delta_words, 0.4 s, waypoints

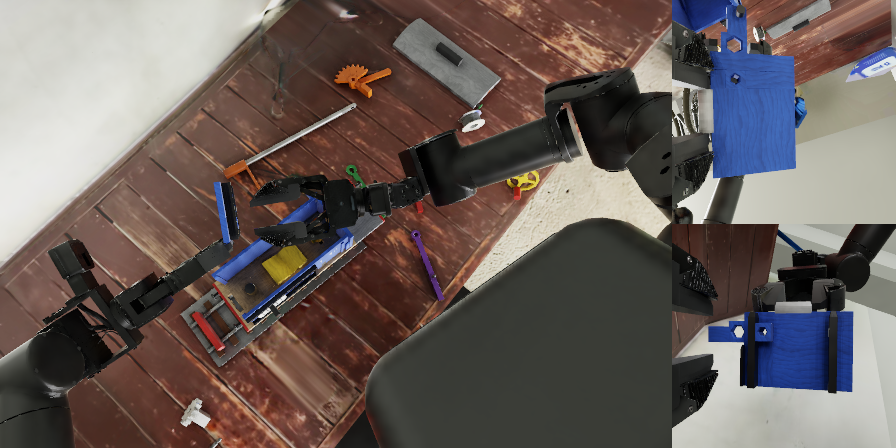R -129 696 206, -98 -8 -20, -16 -34 93, 36. L -161 630 141, 82 -1 57, 20 -93 -31, 40. Camera 953, 0 96 27, 100 0 0

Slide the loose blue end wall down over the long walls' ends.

R right 0 tipaway 0 open 1 L up 2 near 1 tipaway 2 cw 1 tipright 3 close 40
